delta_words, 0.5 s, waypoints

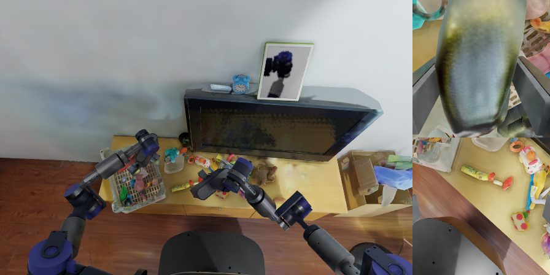R -18 1042 331, -33 89 32, 77 5 63, 90. L -296 1249 524, -6 100 5, -39 2 -92, 48. Camera 1436, 0 88 47, 100 0 0

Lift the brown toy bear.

R left 2 down 3 near 3 tipaway 0 close 1 L left 38 down 25 near 7 tipnear 2 cw 19 tipright 1 close 7
